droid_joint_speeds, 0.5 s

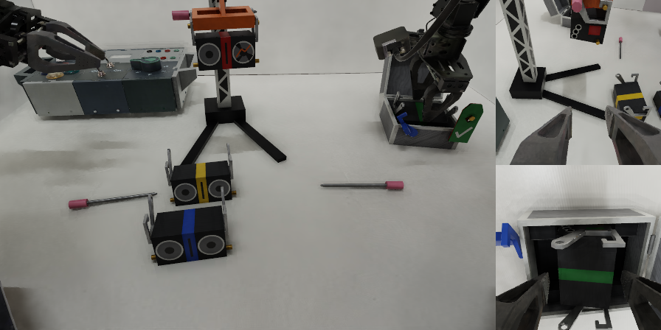R joints -4 23 22 -4 37 -80, 408 -320 60, 12 -3 -99, 98 -16 12, 66. L joints 23 17 35 114 -81 -37, 332 233 177, 15 -92 -36, -99 -16 0, 29. Camera -108 0 315, 79 2 -61, 1 -100 -2

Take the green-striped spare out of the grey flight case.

[0.00, 0.11, -0.01, -0.01, -0.10, 0.01, 0.02, 0.00, 0.00, 0.00, 0.00, 0.00, 0.00, 0.56]
